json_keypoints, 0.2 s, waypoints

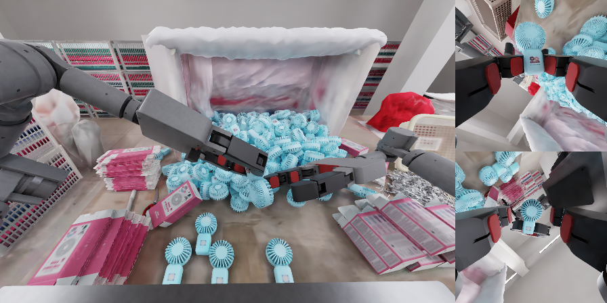R 417 -151 233, -34 94 2, -77 -29 57, 106. L 430 -82 282, 4 -84 -54, 70 41 -58, 15. Base. Head 0 35. Camera 129 -2 556, 82 -1 -58, -1 -100 0
{"right": {"points": [458.5, -264.0, 230.2, 465.8, -132.8, 197.0, 369.0, -169.8, 268.6]}, "left": {"points": [425.4, 18.4, 346.8, 442.8, -75.1, 271.6, 418.1, -89.6, 292.1]}, "base": [0.0, 0.0, 0.000], "head": [0.000, 0.611]}

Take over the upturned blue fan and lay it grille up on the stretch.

{"right": {"points": [445.5, -218.1, 233.4, 452.7, -86.0, 204.4, 353.4, -126.0, 270.7]}, "left": {"points": [425.2, 18.5, 346.6, 439.4, -76.9, 274.1, 421.2, -87.5, 289.1]}, "base": [0.0, 0.0, -0.001], "head": [0.000, 0.609]}
